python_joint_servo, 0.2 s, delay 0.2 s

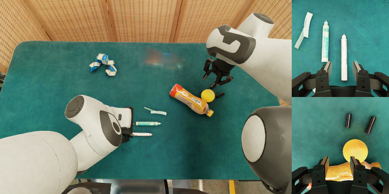R joints 2 22 -9 -114 16 123 -15, 553 -279 109, -18 19 -96, -73 -69 0, 38. L joints -19 -8 -11 -165 -68 157 76, 309 63 85, 2 -40 -91, -100 -5 0, 38. Camera 154 -2 858, 37 1 -93, 6 -100 1
right.servo_j([0.033, 0.387, -0.153, -1.993, 0.272, 2.154, -0.262])
right.gripper.move(0.038)
left.servo_j([-0.324, -0.136, -0.193, -2.877, -1.181, 2.734, 1.321])
left.gripper.move(0.038)

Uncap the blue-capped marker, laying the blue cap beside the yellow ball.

right.servo_j([0.090, 0.312, -0.122, -2.092, 0.266, 2.192, -0.197])
left.servo_j([-0.268, -0.225, -0.164, -2.903, -1.037, 2.665, 1.245])
